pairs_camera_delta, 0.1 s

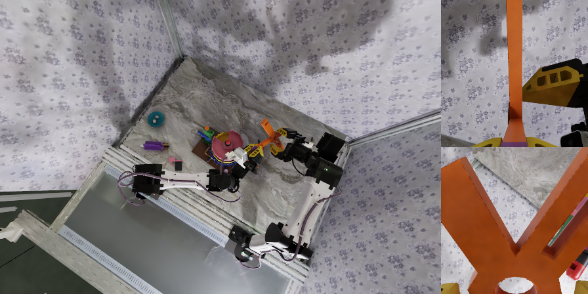R 221 -33 665, -58 -49 65, -27 87 42, 58. L 144 2 640, 62 -78 -3, 59 49 -64, 10. Camera 942, 0 -23 -97

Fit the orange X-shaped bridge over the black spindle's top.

R: position x=+16 y=+15 z=-19 rotation rx=-0.3 ry=-0.2 rz=+0.7 grip=-1 | L: grip=-10
